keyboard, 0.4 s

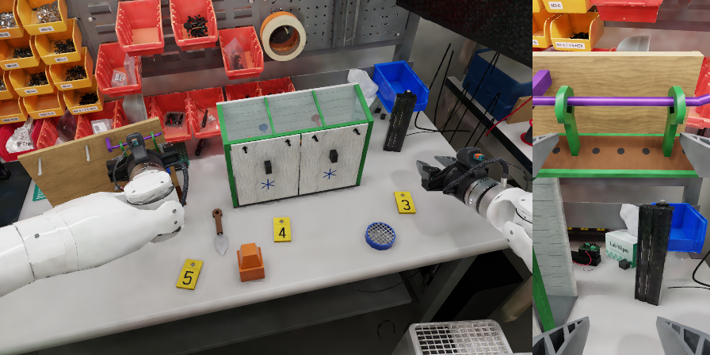R 363 621 618, -27 33 91, 96 0 28, 46. L -310 573 626, -38 35 86, 92 0 40, 82. Camera 774, -3 73 69, 100 3 0

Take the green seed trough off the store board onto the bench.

R> x1 L> a4 f4 w9
